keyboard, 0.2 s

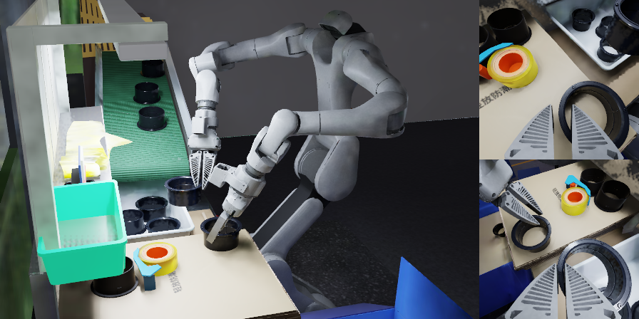R -122 681 1629, -6 87 -49, -98 3 17, 11. L -73 755 1439, -45 87 17, 34 -1 94, 35. Camera 945, 0 34 94, 100 0 0

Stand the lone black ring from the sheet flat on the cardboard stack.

R> r1 s1 x11 L> a1 r27
